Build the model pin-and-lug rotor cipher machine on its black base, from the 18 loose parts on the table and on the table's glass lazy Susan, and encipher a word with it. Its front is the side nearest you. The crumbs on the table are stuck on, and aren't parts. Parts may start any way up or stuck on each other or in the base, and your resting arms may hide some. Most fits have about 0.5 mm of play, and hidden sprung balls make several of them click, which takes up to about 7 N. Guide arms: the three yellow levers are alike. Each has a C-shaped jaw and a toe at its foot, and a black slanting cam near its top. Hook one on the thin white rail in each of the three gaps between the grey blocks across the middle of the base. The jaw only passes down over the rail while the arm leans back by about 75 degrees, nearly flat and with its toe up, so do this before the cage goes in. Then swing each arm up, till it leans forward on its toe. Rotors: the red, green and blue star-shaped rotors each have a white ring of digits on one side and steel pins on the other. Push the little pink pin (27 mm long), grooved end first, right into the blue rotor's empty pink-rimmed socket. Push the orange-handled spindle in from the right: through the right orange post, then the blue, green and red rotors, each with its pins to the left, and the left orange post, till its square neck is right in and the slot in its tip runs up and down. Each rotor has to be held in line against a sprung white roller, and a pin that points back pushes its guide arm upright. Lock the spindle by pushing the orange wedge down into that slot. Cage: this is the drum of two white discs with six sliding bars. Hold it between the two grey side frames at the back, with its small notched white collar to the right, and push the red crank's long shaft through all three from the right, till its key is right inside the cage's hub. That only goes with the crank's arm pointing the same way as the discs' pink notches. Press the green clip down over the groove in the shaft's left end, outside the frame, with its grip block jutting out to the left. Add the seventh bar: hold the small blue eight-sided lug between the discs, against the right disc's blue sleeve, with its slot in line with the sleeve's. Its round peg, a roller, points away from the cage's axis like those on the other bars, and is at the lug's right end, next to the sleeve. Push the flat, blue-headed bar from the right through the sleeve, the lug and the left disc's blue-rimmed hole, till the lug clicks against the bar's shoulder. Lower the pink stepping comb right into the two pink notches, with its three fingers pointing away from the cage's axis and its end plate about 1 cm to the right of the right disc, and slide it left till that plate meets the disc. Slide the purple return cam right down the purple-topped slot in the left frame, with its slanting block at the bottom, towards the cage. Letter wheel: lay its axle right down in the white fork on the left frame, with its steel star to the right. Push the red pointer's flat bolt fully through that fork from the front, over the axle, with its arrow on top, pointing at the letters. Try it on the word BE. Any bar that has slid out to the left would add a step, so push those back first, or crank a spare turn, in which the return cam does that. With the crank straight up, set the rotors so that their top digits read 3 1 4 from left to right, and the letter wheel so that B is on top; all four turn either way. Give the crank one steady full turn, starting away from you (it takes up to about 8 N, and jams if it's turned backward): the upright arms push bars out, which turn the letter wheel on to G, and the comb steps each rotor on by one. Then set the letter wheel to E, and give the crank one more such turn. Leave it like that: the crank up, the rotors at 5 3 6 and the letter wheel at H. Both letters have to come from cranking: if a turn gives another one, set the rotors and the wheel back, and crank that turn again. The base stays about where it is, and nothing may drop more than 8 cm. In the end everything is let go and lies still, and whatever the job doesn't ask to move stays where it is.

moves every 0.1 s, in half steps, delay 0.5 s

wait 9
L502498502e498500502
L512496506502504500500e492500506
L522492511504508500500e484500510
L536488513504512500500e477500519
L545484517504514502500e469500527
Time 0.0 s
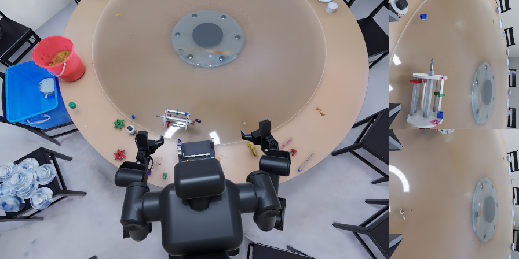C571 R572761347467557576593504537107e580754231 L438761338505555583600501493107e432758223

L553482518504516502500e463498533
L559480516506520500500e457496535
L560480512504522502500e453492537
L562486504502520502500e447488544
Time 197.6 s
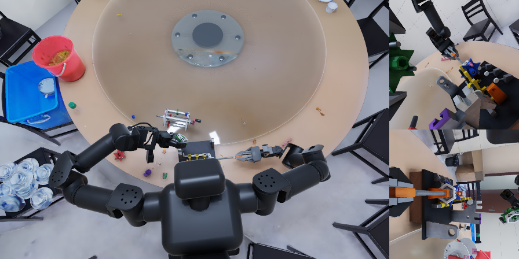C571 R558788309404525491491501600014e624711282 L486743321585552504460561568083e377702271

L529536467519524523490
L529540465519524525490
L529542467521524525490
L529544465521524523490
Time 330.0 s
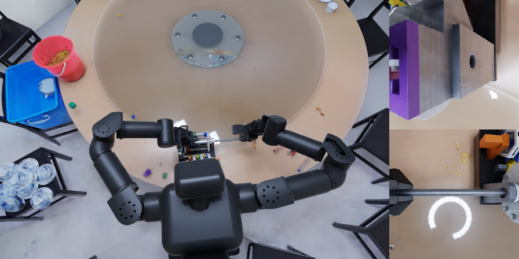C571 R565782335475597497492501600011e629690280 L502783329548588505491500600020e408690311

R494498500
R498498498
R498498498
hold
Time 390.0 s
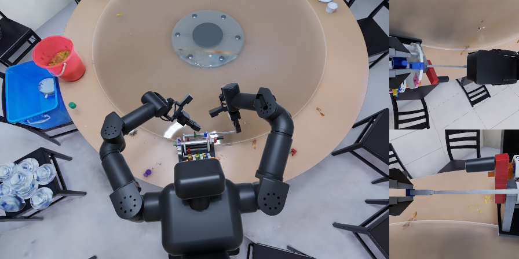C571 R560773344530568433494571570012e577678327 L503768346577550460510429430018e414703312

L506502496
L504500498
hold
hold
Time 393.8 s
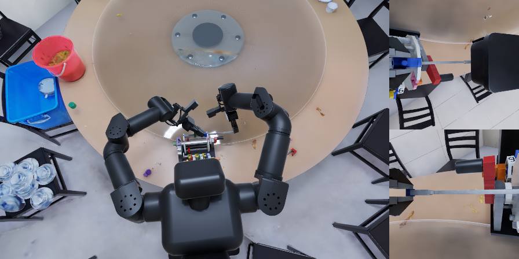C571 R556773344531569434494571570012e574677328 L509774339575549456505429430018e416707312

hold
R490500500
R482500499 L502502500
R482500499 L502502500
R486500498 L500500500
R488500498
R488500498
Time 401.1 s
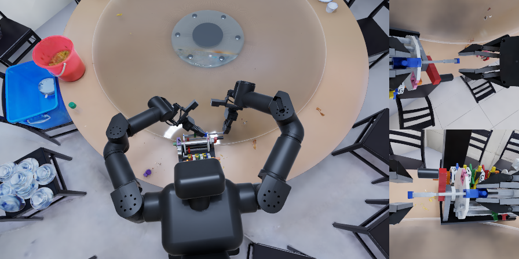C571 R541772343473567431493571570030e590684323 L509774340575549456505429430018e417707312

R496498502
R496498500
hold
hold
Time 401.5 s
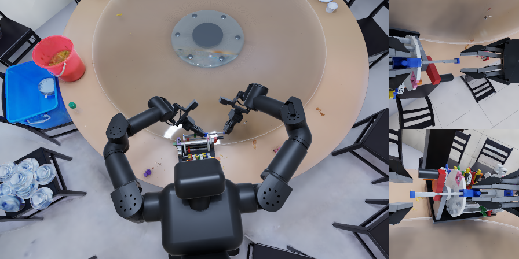C571 R542772343455561435494570571030e598687318 L509774340575549456505429430018e417707312

hold
hold
R498504498500500502495
R496508494500502502495
R498510492498502502500
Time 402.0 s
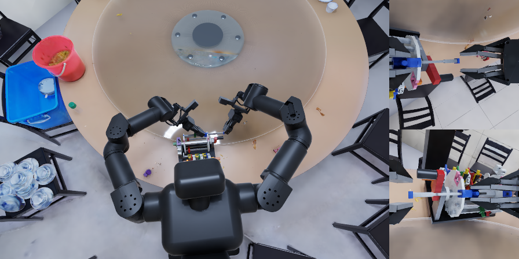C571 R541772343455561435493570571030e598687318 L509774340575549456505429430018e417707312

R498508492
R498508494500500504500
R498508494
R498510492500502502500
R498506494
R500502498
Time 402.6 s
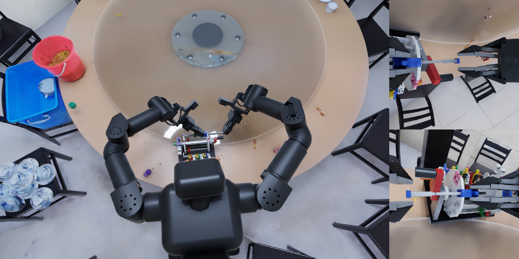C571 R541773342453560435493570571026e599688318 L509774340575549456505429430018e417707312

hold
hold
hold
hold
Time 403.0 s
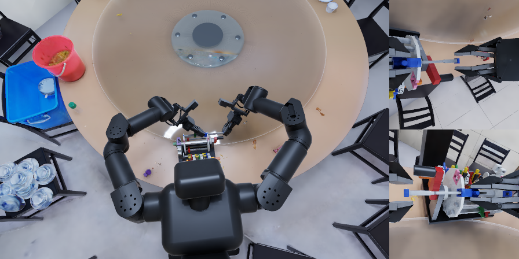C571 R540775341452560436492570571026e599689318 L509774340575549456505429430018e417707312

R500502498498500502473
R500500498498500502473
R500502500500500500485
R500500500500498500488
R500500500500498500488
R500500500500500500488
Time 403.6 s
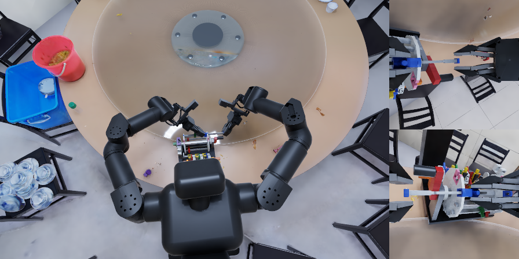C571 R540775341451559436492570571020e599689317 L509774340575549456505429430018e417707312

hold
hold
hold
hold
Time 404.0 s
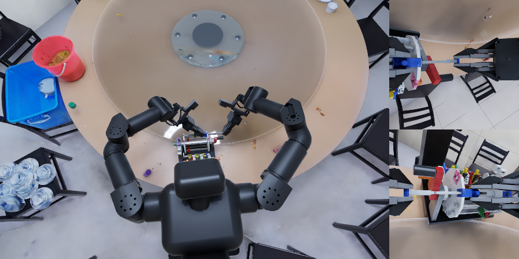C571 R540775341451559435491570571012e599690318 L509774340575549456505429430018e417707312

R496494500500500496490
R490490500502498494490
R480492501
R474494501500498498490
R466496499
R462496499
R462496497
R464496497
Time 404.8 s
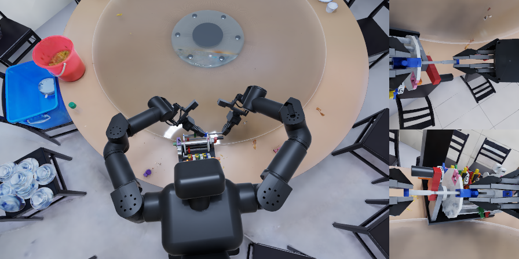C571 R539774341453561435493570571012e598689318 L509774340575549456505429430018e417707312

R476498499
R480498499
R478498499
R480496499
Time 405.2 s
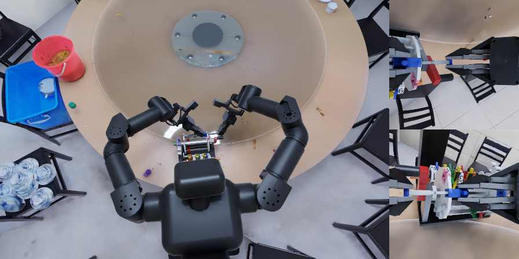C571 R533774341454561435493570571012e595688320 L509774339575549456505429430018e417707312

R484496498
R486498500
R486496500
R486496500
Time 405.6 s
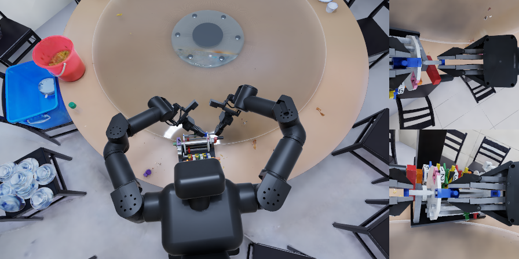C571 R528774340454561435493570571012e593688321 L509774339575549456505429430018e417707312

R484496498
R484496498
R490496500
R492496500
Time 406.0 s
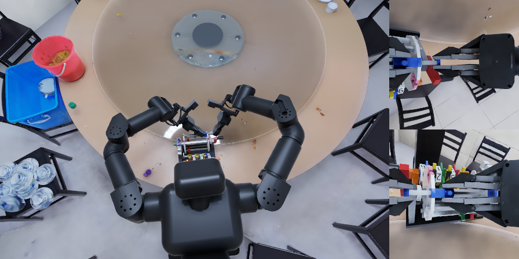C571 R526774340454561435493570571012e591689322 L509774339575549456505429430018e417707312

R494496500
R494496500
R494496500
R494496500
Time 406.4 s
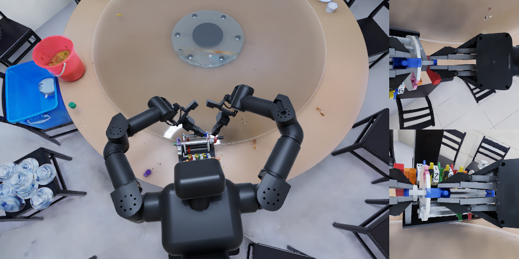C571 R524774340455561435493570571012e591689322 L509774339575549456505429430018e417707312

R496496500
R496496500
R496498500
R498498500
hold
hold
R498498500500502504490 L500500502
R496500500500504506490 L500498504
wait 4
R498500500
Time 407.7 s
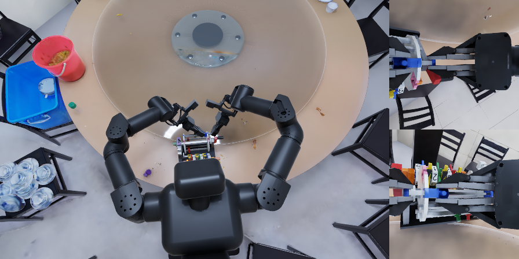C571 R523774340453560435493570571012e591689322 L509774339575549456505429430018e417707312

R496500500500500504490 L500498504
R494500500 L500498504
R494500500
R492500500
R490500500
R494498500
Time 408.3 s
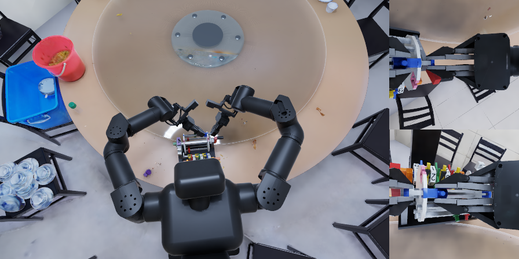C571 R523774339452559436492570571012e591690322 L509774340575549456505429430018e417707312

hold
hold
hold
hold
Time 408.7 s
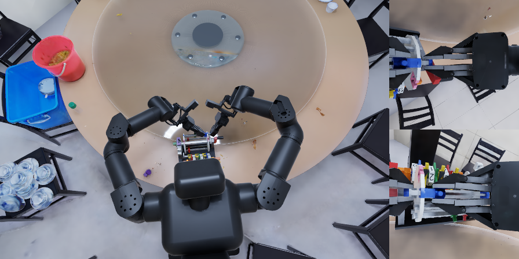C571 R522774339451559436491570571012e591690322 L509773340575549456505429430018e417707312

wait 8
R496500500 L502498502
R492500500 L504498502
R490500500500498500490 L504498504
R492500500 L504498504
R492500500 L504498502
R494500498 L506498502
R494498498 L506498502
R494498498 L506498502
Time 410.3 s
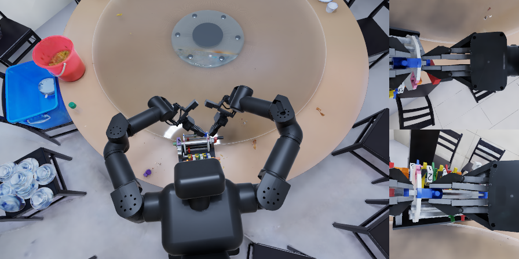C571 R521774339451559436491570571012e590690323 L509774340575549456505429430018e417706312

R494498498 L506498502
R494498498 L506498502
R494498498 L506498502
R494498498 L506498502
R494498498 L506498502
R494498498 L506498502
R494498498 L506498502
R494498498 L506498502
R494498498 L506496502
R496498498 L502498502
R498498498 L500500500500498500490
R500500498
R504500500
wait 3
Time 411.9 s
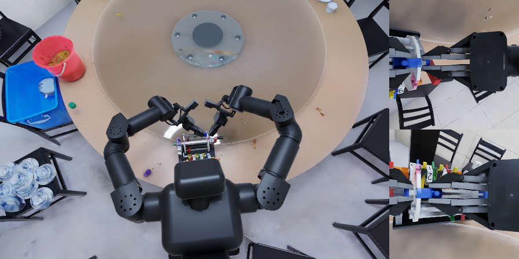C571 R520774340452559435492570571012e590690323 L509774340575549456506429430018e417706312

hold
hold
hold
R502500500500500500514 L500502502502500500514
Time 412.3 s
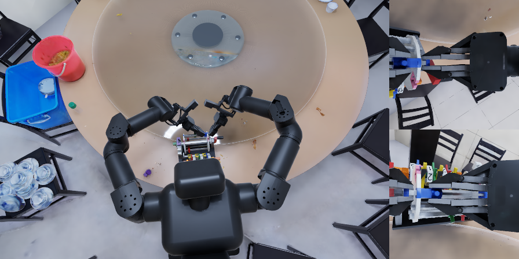C571 R520774339452559435491570571012e590690323 L509773340576549456506429430018e417706312

R502500500500500500514 L500502502502500500506
R502504500500502498511
R508512496 L498504498
R508510494 L498504498
R504508496
R502506498
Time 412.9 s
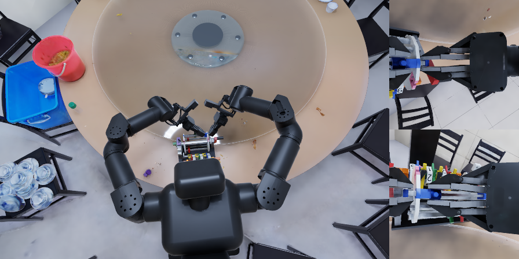C571 R520773340451558435489570571018e590690323 L509773340576549457506429430022e417706312

hold
hold
L486492506
L472482513
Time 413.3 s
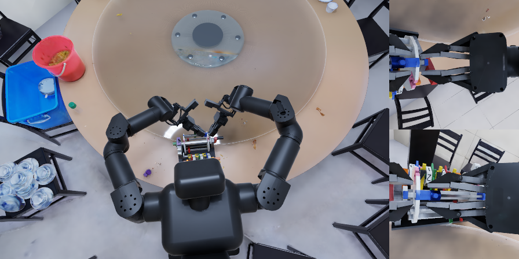C571 R520773340451558435491570571024e590690323 L509773340576549457506429429024e417707312

L455472527
L445466532
L457474525
L454474509504492496500
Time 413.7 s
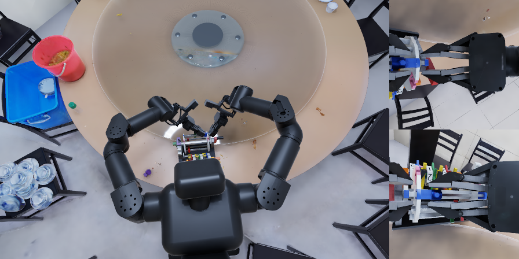C571 R521774339451559436491570571024e590690322 L509773340576549457505429430024e416706312

L442472496506488490500
L436468496508488488500
L443472482510488488500
L445476470510484486500
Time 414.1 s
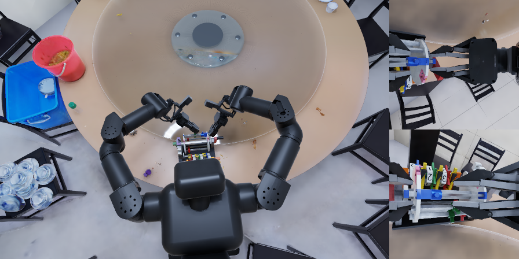C571 R521774339451559436491570571024e590690323 L501768344576549456505429430024e412703310

L443480464508484486500
R504490510 L445486460508484488500
R507480520 L447488458510484490500
R509476526 L447490456508484492500
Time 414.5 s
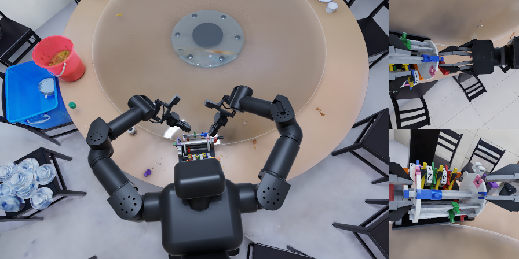C571 R521774339451559436491570571024e590690323 L489763344582546464506432427024e400701303

R523476527504498500500 L447492458508486498500
R537474531506496498500 L445496458508486502500
R543472533508496498500 L445498458506488502500
R555486520512492498500 L445502460504490506500
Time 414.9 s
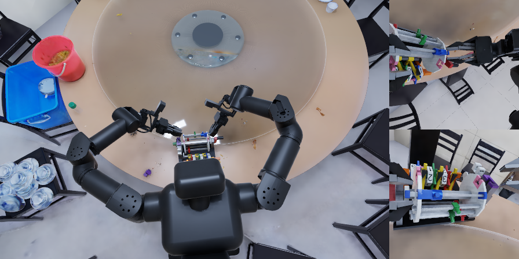C571 R521773340451559435491570570024e590690323 L477760336589540477509436424024e385700287

R568500508514490498500 L445504464506492510500
R572506500514490498500 L445502466506492512500
R546502499510494498500 L465500477504494508500
R546504497510494498500 L463502479504496510500
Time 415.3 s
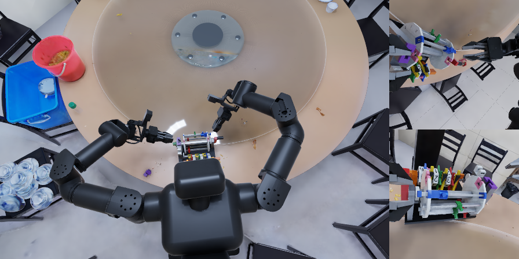C571 R527768346453561436490569572024e591687322 L465759328591540489517440422024e376698269

R560508496514490498500 L451504473506496516500
R572512496514490496500 L443504472507496520500
R546506497510494498500 L463498483504498514500
R546508495510494498500e533504475 L466498487504498514500
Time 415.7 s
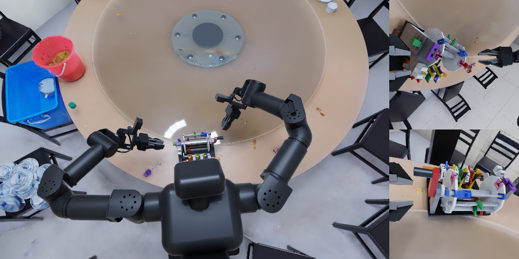C571 R540768347459568439487562578024e598684319 L454760321589546496525445421024e372694255

R560512494514490498500e539506467 L455502481507500518500
R566514492514490500500 L449502480507498520500
R544508493510494500500 L468500487504498514500
R544508495510494498500 L470500489506500514500
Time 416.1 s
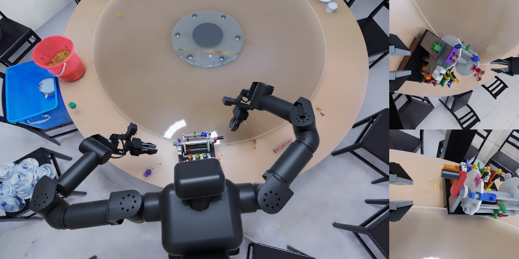C571 R552771347465574443483555582024e604683314 L444761315583556500533450420024e371691245

R558512494514490496500 L458502485507502520500
R570516490514490496500 L451504481507500522500e505476468
R544510493508494498500 L470500489504500514500e503478480
R544512495510494500500 L490500494
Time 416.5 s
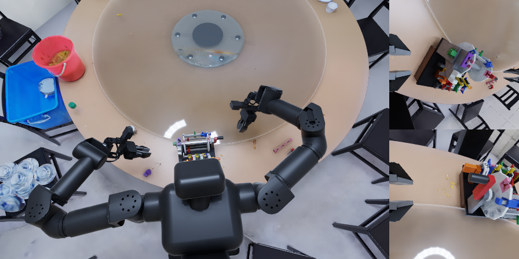C571 R564774345471580448479548585024e611683308 L435763311575566502540457419024e371689237

R558516494514490498500
R570518488514492496500
R544510493510494498500
R544512493510494500500
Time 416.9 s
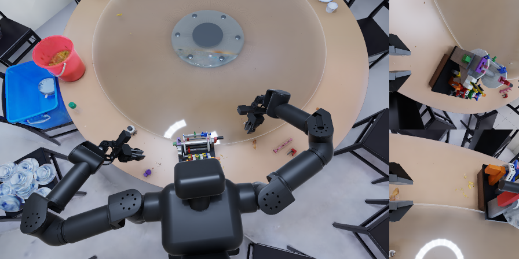C571 R575777344477585453475541588024e617683302 L427764308566575505545466417024e372686232

R556516494514490498500
R570520488514492496500
R544512493510494498500
R544514493510494498500
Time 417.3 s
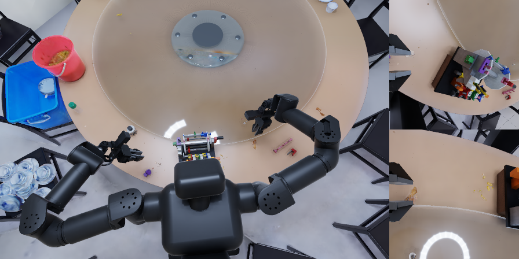C571 R587780343482590460470534589024e621684296 L426764308565576505545467417024e372685231

R558518494514490498500
R570522488514492498500
R546514493508496498500
R544516491508494498500
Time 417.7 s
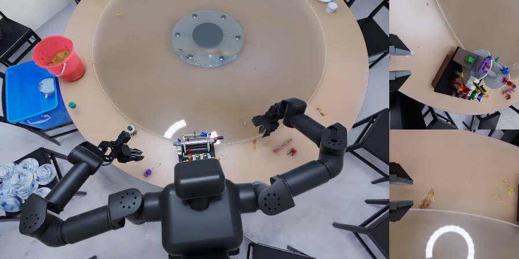C571 R598784341486594467465526590024e625686289 L426764308565576505545467417024e372685231

R556522492514490496500
R570528484514492496500
R546518489508494498500
R546518491508494498500
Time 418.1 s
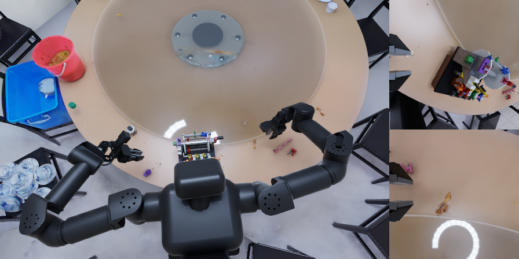C571 R609787339490596475460519590024e628687283 L426764308565576505545467417024e372685231

R554524492514492498500
R564530484512494496500
R546520487508494498500
R534520491506496498500
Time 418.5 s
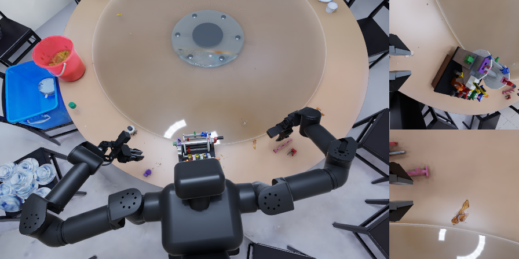C571 R620792338494598484454512588024e629689279 L426764308565576505545467417024e372685231

R530524493506496498500
R526524491
R520518493502498498500
R516514494504496498500e500508498
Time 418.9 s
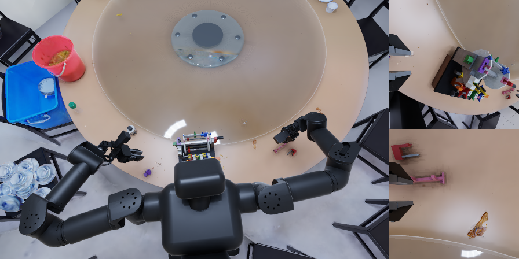C571 R631797336497600492449506586025e630690277 L426764308565576505545467417024e372685231

R514512494
R510508498
R508506500
R506506500502498500500
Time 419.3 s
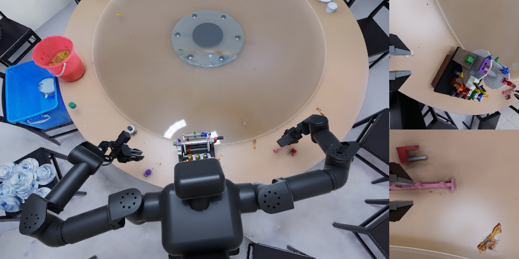C571 R637801335499600496447503585025e630691278 L426764308565576505545467417024e372685231

R506508498
R506508496
R506506496502498500500
R504502498
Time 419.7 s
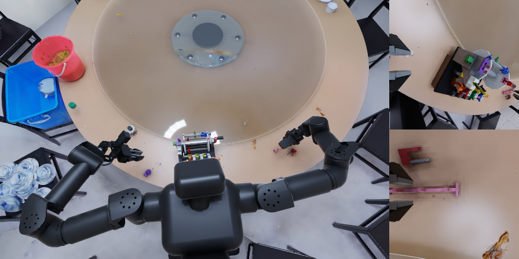C571 R640803335500600498446502584025e630691278 L426764308565576505545467417024e372685231

hold
hold
hold
R498514498500500500507
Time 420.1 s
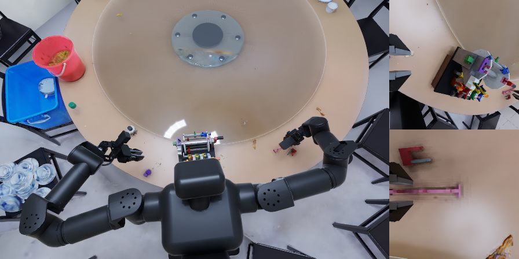C571 R641805335500600499445501583025e629692279 L426764308565576505545467417024e372685231

R498526498500500500507
R498528494498500500505
R500522494
R502518496
R502510498
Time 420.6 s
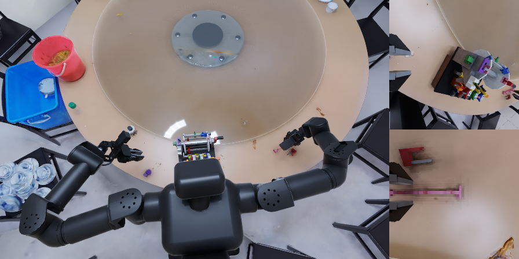C571 R641805335500600500445500583026e629692279 L426764308565576505545467417024e372685231

R500508498
R500510500
R500510500
R502510498
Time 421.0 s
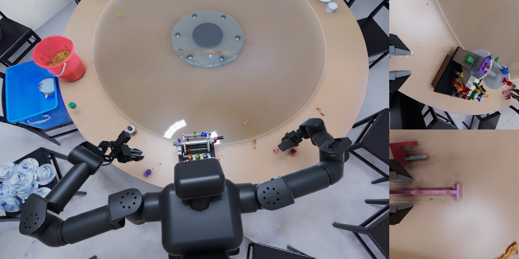C571 R641810334500600500444500583031e628693282 L426764308565576505545467417024e372685231

R500510500
R500508500
R500504500
hold
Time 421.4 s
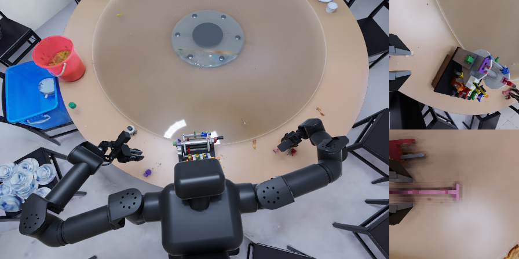C571 R641812334500600499444500583031e627694284 L426764308565576505545467417024e372685231

hold
hold
R500502500500500500468
R500502500500500500468
